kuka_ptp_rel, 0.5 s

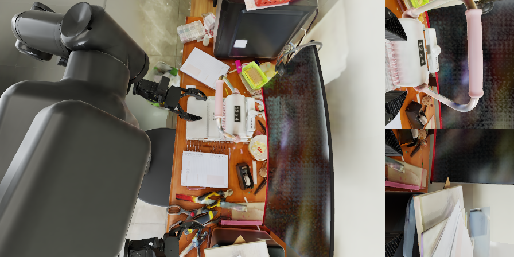R joints 55 -11 -1 -116 -6 -20 2, 273 -235 167, 96 13 -25, 14 -99 2, 105. L joints 65 16 3 -112 11 -33 -2, 198 261 173, 96 -14 -25, -14 -99 1, 77. Camera 186 33 925, -2 19 -98, 99 13 0

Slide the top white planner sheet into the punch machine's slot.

L: PTP_REL {A1 5.80, A2 9.70, A3 12.80, A4 9.93, A5 -11.18, A6 -10.15, A7 -0.57}
L: GRIP(50.1)
